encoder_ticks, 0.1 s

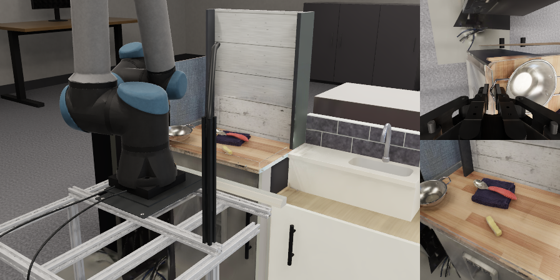R joints -163 -87 162 -184 -97 -71, 256 190 37, 34 -1 -94, 94 -4 34, 9. Camera -753 -760 482, 76 57 -32, 60 -80 0
196,1059,3887,-41,950,1236,9

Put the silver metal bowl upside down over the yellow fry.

196,997,3877,31,950,1236,0
